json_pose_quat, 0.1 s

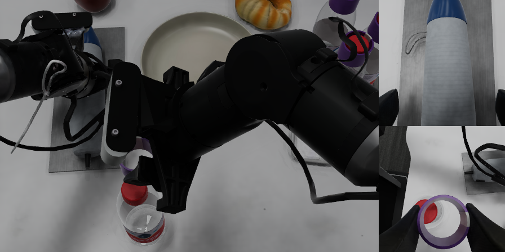R 215 52 225, -5 56 -83, 99 13 3, 40. L 398 194 56, 44 13 -89, 24 -97 -3, 87. Camera 30 -34 688, 45 7 -89, 16 -99 0
{"right": {"position": [0.215, 0.052, 0.225], "rotation": [0.214, -0.626, -0.722, -0.203], "gripper": 0.040}, "left": {"position": [0.398, 0.194, 0.056], "rotation": [0.041, -0.966, -0.112, -0.231], "gripper": 0.087}}

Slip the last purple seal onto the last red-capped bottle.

{"right": {"position": [0.199, 0.056, 0.219], "rotation": [0.237, -0.601, -0.741, -0.184], "gripper": 0.035}, "left": {"position": [0.400, 0.191, 0.036], "rotation": [0.035, -0.966, -0.120, -0.228], "gripper": 0.088}}
